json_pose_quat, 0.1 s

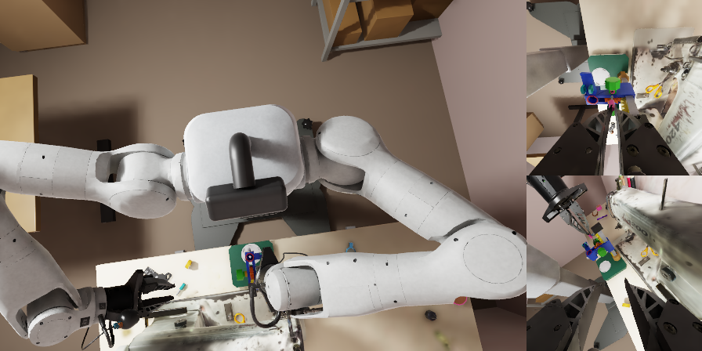R 254 -244 226, 8 72 -68, 83 -43 -36, 38. L 247 -13 191, 2 -31 -95, 100 -3 3, 8. Camera 113 18 1047, -16 2 -99, 14 99 0
{"right": {"position": [0.254, -0.244, 0.226], "rotation": [0.330, -0.817, -0.418, -0.221], "gripper": 0.038}, "left": {"position": [0.247, -0.013, 0.191], "rotation": [0.120, 0.712, 0.684, -0.103], "gripper": 0.008}}

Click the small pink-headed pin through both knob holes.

{"right": {"position": [0.258, -0.294, 0.203], "rotation": [0.282, -0.874, -0.350, -0.184]}, "left": {"position": [0.249, -0.013, 0.187], "rotation": [0.119, 0.712, 0.684, -0.100], "gripper": 0.000}}
